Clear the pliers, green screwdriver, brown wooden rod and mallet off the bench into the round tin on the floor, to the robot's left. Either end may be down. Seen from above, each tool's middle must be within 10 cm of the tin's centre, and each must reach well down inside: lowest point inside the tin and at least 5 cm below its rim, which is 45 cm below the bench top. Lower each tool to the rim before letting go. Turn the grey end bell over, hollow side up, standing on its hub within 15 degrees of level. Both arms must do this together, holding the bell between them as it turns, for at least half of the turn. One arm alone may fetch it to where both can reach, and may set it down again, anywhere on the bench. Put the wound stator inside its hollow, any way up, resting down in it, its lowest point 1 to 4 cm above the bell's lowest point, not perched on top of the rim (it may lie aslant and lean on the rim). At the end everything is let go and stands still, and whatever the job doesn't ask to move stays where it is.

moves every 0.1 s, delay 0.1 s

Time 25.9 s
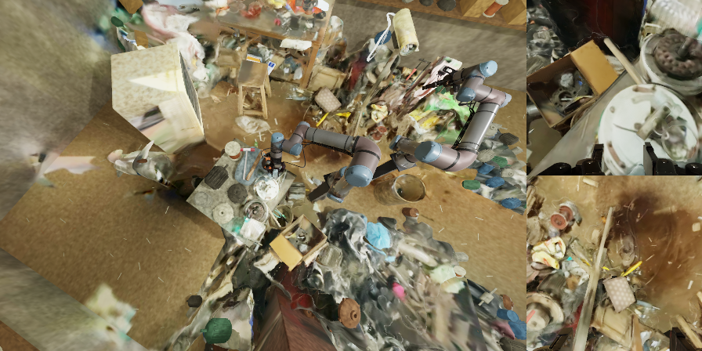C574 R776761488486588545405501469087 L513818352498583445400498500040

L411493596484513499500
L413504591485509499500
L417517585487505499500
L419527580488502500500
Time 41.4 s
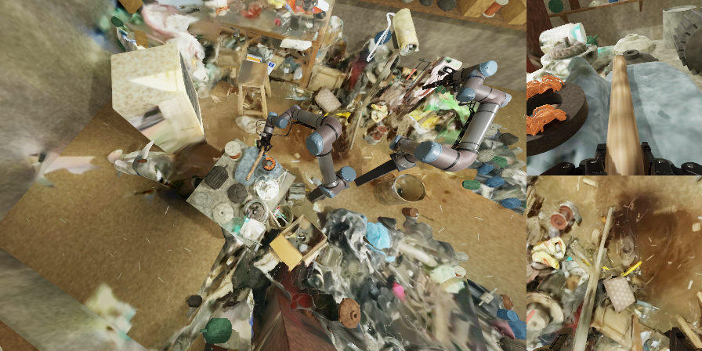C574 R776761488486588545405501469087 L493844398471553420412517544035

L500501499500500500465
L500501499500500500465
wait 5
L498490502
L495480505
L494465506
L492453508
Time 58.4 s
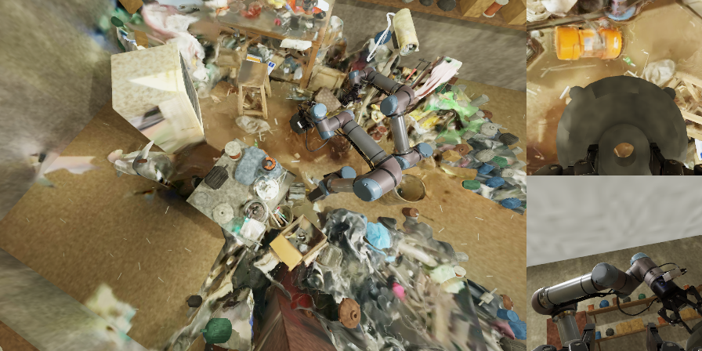C574 R648789475450450429414532539050 L574788439494591541444463574050

R422565478468489471500 L593529543511524511490
R434557480473490475500 L579524536509520510490
R445549482478492479500 L565519530508517508490
R463534487485494486500 L544512520506512506490
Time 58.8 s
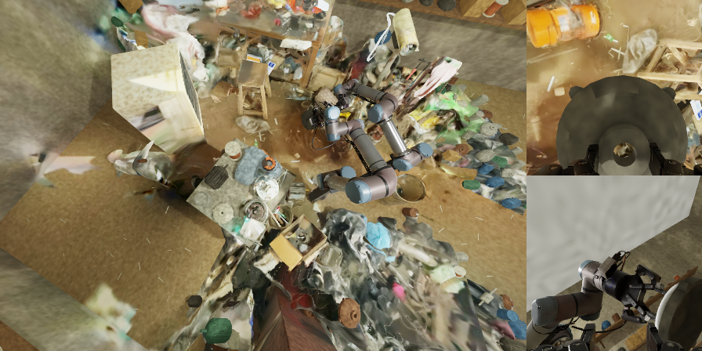C574 R630803471443445438421558520050 L595795449495587549462453580050

R477522492491496491500 L527507512504507503490
R487513496495498495500 L515503506503504502490
R494507498497499498500 L507500503
R497504499 L503499501
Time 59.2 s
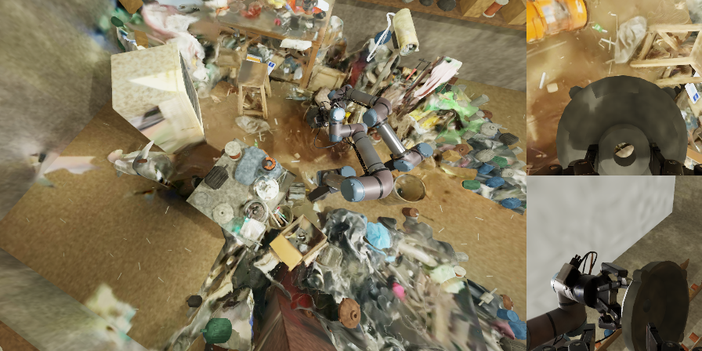C574 R625808469441445441425565513050 L602797452496585552469449580050

R498502499 L501498500
hold
hold
hold
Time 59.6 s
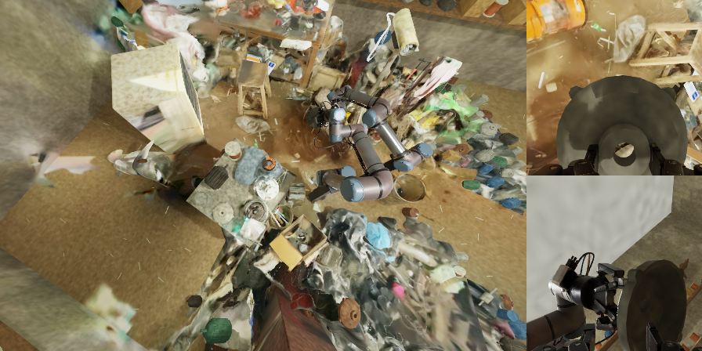C574 R624808469441444441425565513050 L602797452496585553469449580050

hold
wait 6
R493494493
R486488485
R480483480
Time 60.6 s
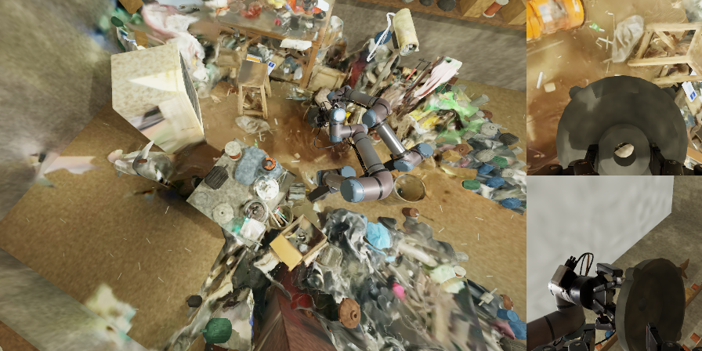C574 R624808468441444441425565512050 L602797452496585553469448580050

R477480476
R478479477
R480480479
R482481482
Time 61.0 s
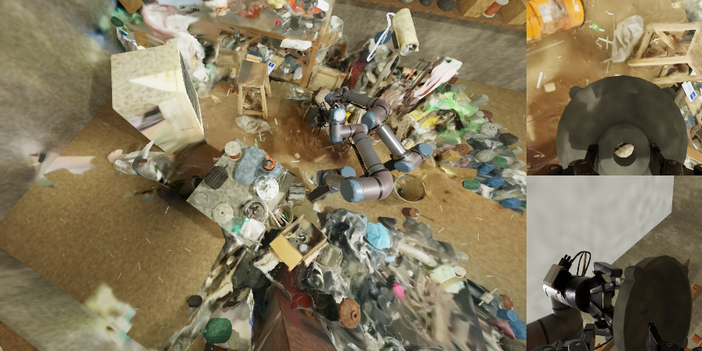C574 R618804463441444441425566512050 L602797452496585553469448580050

R483482483
R488486488500500499460
R492490492500500499460
R496494495500500499460
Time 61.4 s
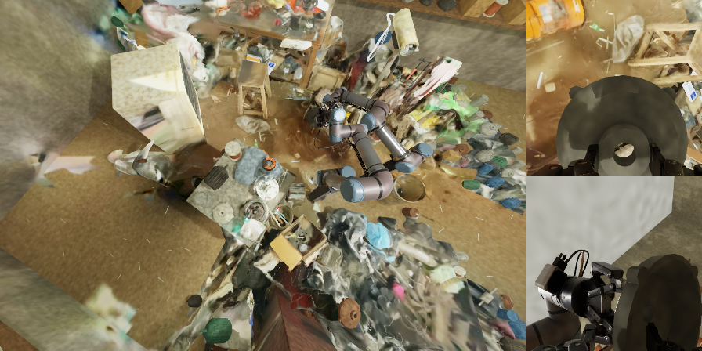C574 R615801459441444441426566512050 L602797452496585553469448580050

R498496497
R499498498501500500460
R499498499501500500474
R500498499501500500481
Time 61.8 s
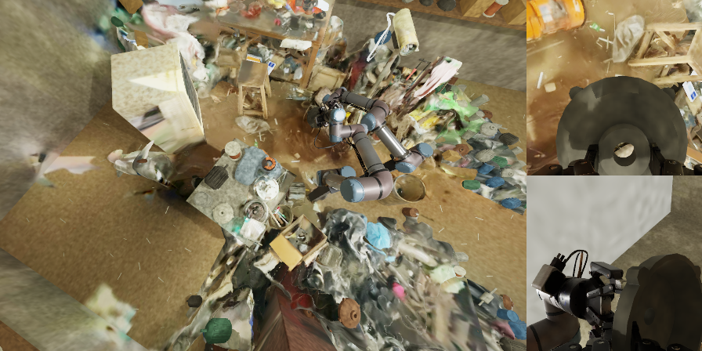C574 R614800459441445442426566512019 L602797452496585553469448580050

R500498499501500500481
R500498499500500500481
R500498500
R502495501502500501490 L502497502501500500490
R504492503503500501490 L505495504503500500490
R511484509508500501490 L511488509507500500490
R516477514512500501490 L517481514511500501490
R523468519517500501490 L523473520516500501490
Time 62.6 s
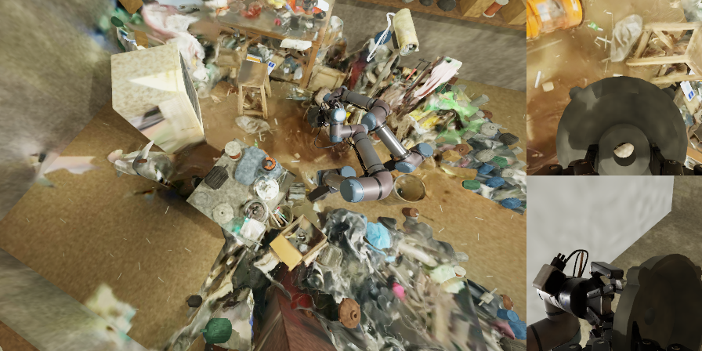C574 R616798460441446440426565514018 L603795453495583556469446578050

R528460524521500502490 L529467524521500502490
R532454527525500502490 L532461527525500502490
R534450529528500502490 L535457529528500502490
R534448529529500502490 L535455529529500502490
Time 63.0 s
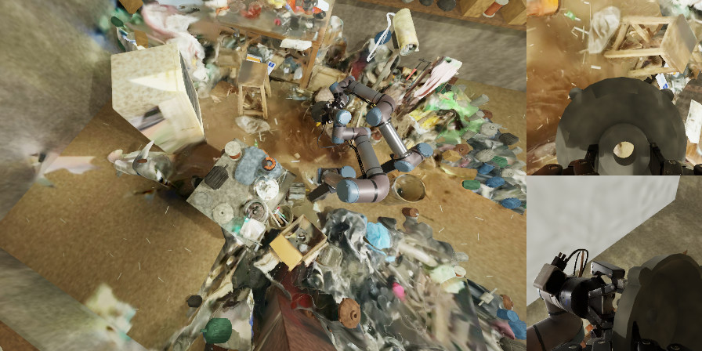C574 R623789466442457431425561525018 L610787460494572569470432568050

R533447529530500502490 L534455528529500502490
R530449527529501502490 L532456526529500502490
R528451526528501502490 L529458524528500502490
R525454523527501502490 L526461521527500501490
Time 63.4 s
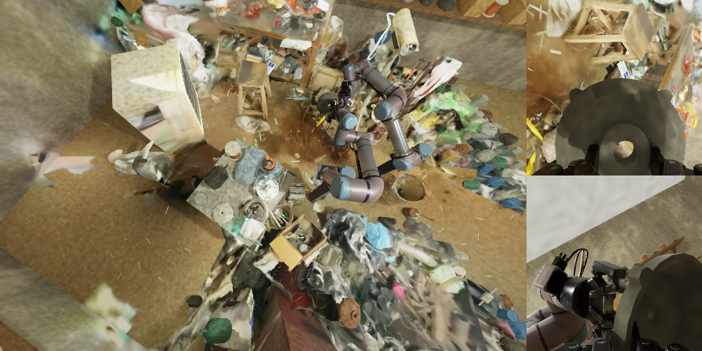C574 R631777473443474422423551539018 L618777466492553585472418549050

R522457521526501502490 L524464519525500501490
R520460518525500502490 L521467517524500501490
R518462517524500502490 L519469516523500501490
R516464515522500502490 L517471514522500502490
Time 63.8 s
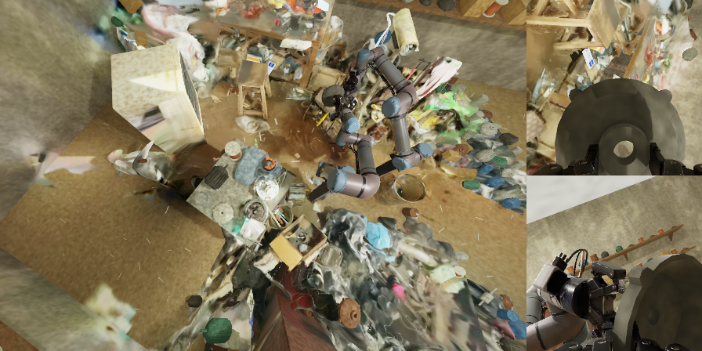C574 R636767477443490418423541549018 L623768471492534594473409531050

R514466514522500502490 L515473513521500502490
R513467512521501502490 L514474512520500502490
R511468511520501502490 L512476511520500502490
R510470510520501502490 L511477510519501502490
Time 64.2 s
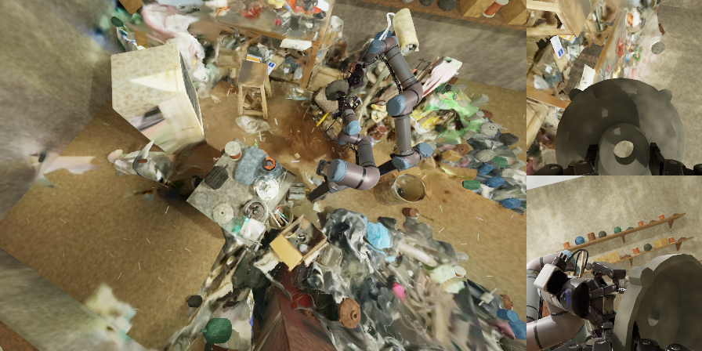C574 R639760481443503418422530555018 L627761475491517598474404514050

R509470509520501502490 L510478509519501502490
R508471508520500502490 L509479509519501502490
R508471508520500502490 L508479508519500502490
R507471507520500502490 L508479508519500502490
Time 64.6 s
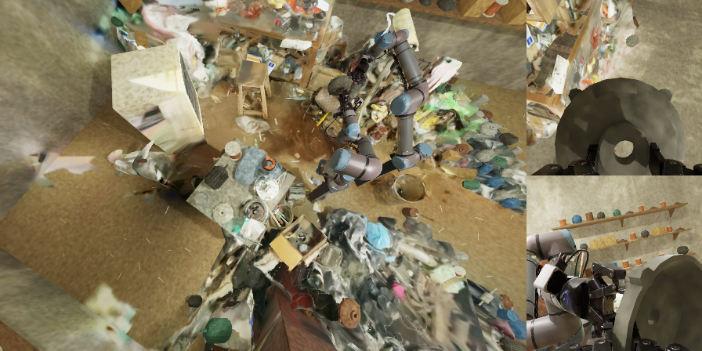C574 R641753483443516419422520559018 L629755477492500600476403498050

R506471507521501502490 L507479508520500502490
R505471506521501502490 L506479508520500502490
R505471505522501502490 L505479507521500502490
R504471504523501502490 L504479507522500502490
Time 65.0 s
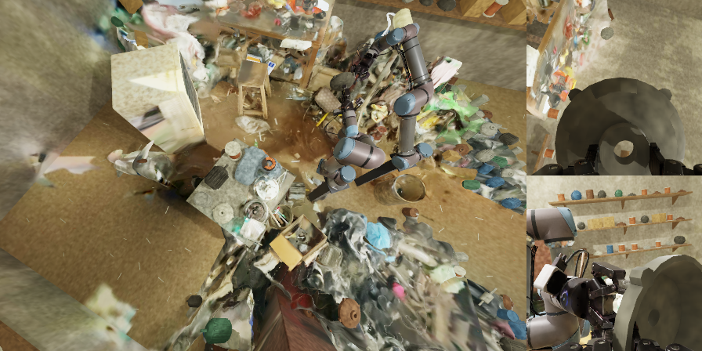C574 R643747484443528423421509561017 L630750479492483598477404482050

R502470504523501502490 L502479506523500502490
R501470502525501503490 L501478506524500502490
R499469501526500503490 L499478505526500502490
R497469500528500503490 L497478504527500503490
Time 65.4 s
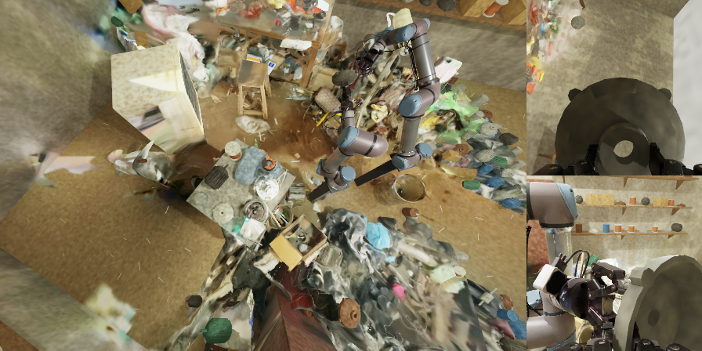C574 R643741485442542430422495562017 L631744480492464593478409463050

R495469498529500503490 L495478503528500503490
R493469496529500503490 L493478502528500503490
R492470495529500503490 L491479501528500503490
R490472493529500503490 L489481499528500503490
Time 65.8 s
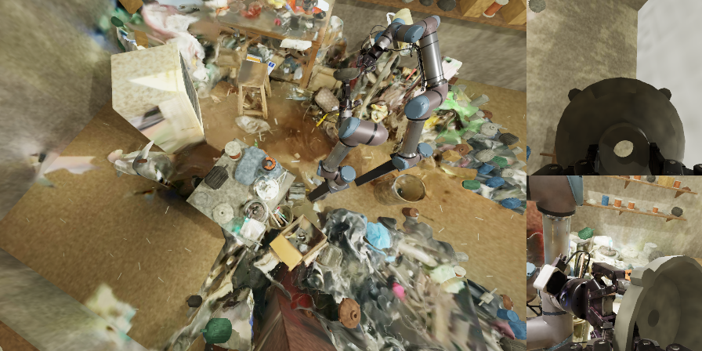C574 R642734485441556441422479559017 L630738481493443582480420443050

R488473492529501503490 L487482498528500503490
R486475490529501503490 L485483497528499503490
R484476489529501503490 L483484496528499503490
R482477488529500503490 L481486495529499503490
